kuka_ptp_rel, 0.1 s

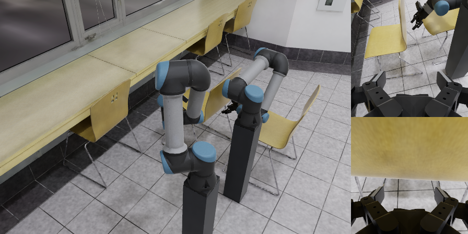R joints -276 -9 136 -213 -37 -94, 300 -612 -219, 80 -5 -60, -6 -100 0, 85. L joints -227 -75 142 -197 -118 49, 338 -37 123, 4 -73 -69, -95 18 -24, 85. Camera -466 1230 1249, 44 -65 -62, -83 -56 0

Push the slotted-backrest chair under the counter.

R: PTP_REL {A1 -0.01, A2 0.02, A3 -0.07, A4 0.08, A5 0.00, A6 -0.01}
R: GRIP(85.0)
L: GRIP(85.0)
